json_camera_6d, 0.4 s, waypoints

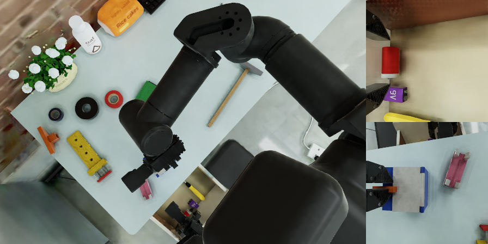R -54 104 911, -1 16 99, -64 -76 11, 10. L 12 410 1216, -13 11 99, 68 -72 17, 72. Camera 998, 0 -17 -99
{"right": {"position": [-0.054, 0.104, 0.911], "rotation": [-0.768, 0.631, -0.109, -0.640, -0.760, 0.114], "gripper": 0.010}, "left": {"position": [0.012, 0.410, 1.216], "rotation": [-0.723, -0.691, -0.022, 0.678, -0.715, 0.169], "gripper": 0.072}}

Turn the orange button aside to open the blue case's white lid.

{"right": {"position": [-0.051, 0.105, 0.912], "rotation": [-0.767, 0.633, -0.108, -0.642, -0.757, 0.120], "gripper": 0.006}, "left": {"position": [0.013, 0.410, 1.217], "rotation": [-0.725, -0.688, -0.022, 0.676, -0.718, 0.168], "gripper": 0.072}}
